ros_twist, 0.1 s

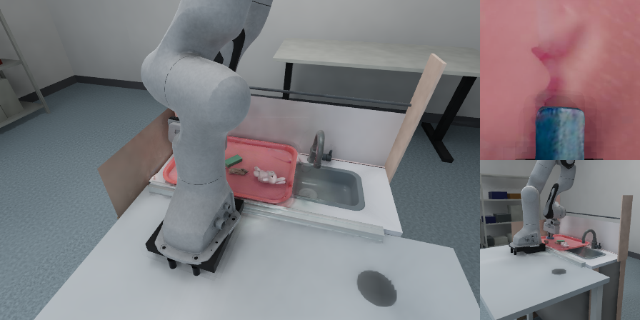R 222 135 32, -9 3 -100, 2 -100 -3, 14. Camera -404 -233 541, 76 26 -60, 32 -95 0

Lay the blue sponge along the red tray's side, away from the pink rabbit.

twist: {linear: {x: 0.003, y: 0.006, z: 0.001}, angular: {x: -0.01, y: -0.04, z: 0.00}}
gripper: {position: 0.053}
